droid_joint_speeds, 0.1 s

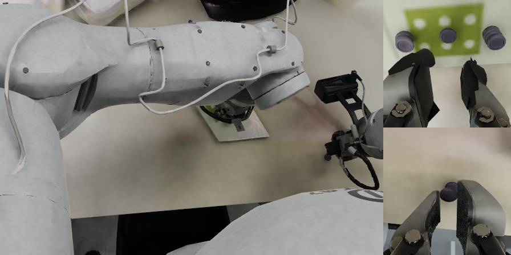R joints -31 -25 -11 -118 -8 46 48, 213 -252 39, -1 -1 -100, 22 -97 0, 13. L joints 22 -84 12 -80 22 19 -70, 297 -19 47, -1 1 -100, -87 -49 0, 20. Camera 139 196 842, 14 -20 -97, -3 -98 20

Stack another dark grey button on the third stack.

[0.26, -0.39, -0.13, 0.05, -0.29, -0.12, 0.39, 0.93, -0.07, 0.53, 0.03, -0.51, 0.04, -0.03, 0.02, 0.84]
